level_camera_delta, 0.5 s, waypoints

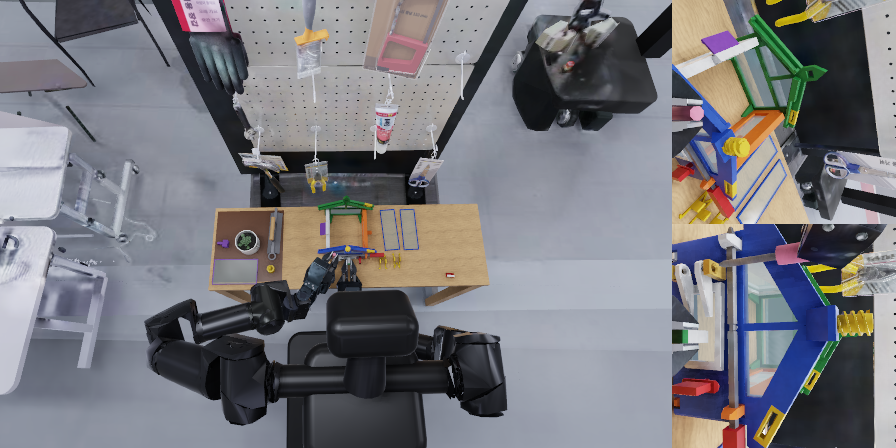R 44 1253 267, 0 24 97, 100 2 0, 10. L -13 1139 265, 42 49 76, 87 0 -49, 11. Camera 1354, 0 95 32, 100 0 0

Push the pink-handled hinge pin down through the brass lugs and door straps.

R500500501500500500490 L500507505500500500489
